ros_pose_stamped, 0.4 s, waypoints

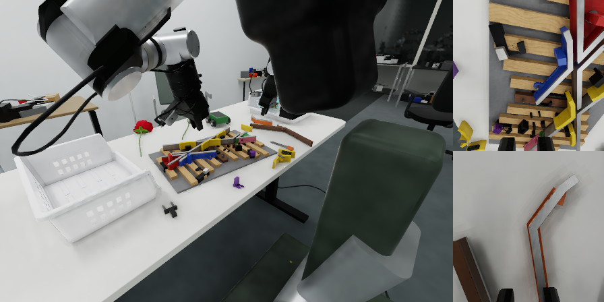R 360 -439 71, 23 8 -97, 18 -98 -3, 25. L 240 115 190, 0 -25 -97, 100 1 0, 19. Camera -295 509 447, 62 -62 -48, -70 -71 0
right_pose: {position: {x: 0.3605, y: -0.4388, z: 0.0712}, orientation: {x: -0.988, y: -0.089, z: -0.120, w: 0.028}}
right_gripper: {position: 0.0246}
left_pose: {position: {x: 0.2400, y: 0.1147, z: 0.1897}, orientation: {x: 0.700, y: 0.703, z: -0.087, w: 0.088}}
left_gripper: {position: 0.0186}

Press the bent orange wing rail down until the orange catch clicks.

right_pose: {position: {x: 0.3654, y: -0.4430, z: 0.0685}, orientation: {x: -0.984, y: -0.125, z: -0.126, w: 0.027}}
left_pose: {position: {x: 0.2401, y: 0.1163, z: 0.1897}, orientation: {x: 0.700, y: 0.704, z: -0.087, w: 0.088}}
left_gripper: {position: 0.0196}
